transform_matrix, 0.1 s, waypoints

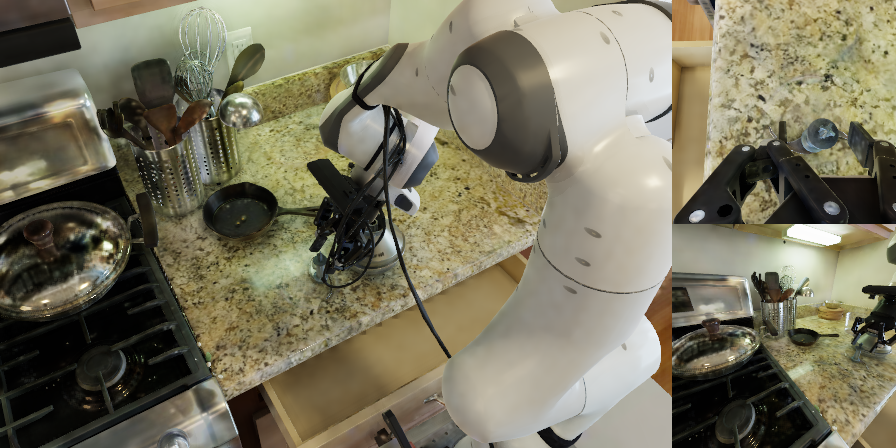R 434 71 65, -1 57 -82, 100 0 -1, 56. Camera -168 362 859, 61 -32 -72, -47 -88 0
matrix: 0.003 1.000 -0.006 0.434 0.819 0.001 0.574 0.071 0.574 -0.007 -0.819 0.065; gripper: 0.056

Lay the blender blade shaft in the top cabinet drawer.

matrix: 0.004 1.000 -0.001 0.437 0.832 -0.003 0.554 0.076 0.554 -0.003 -0.832 0.053
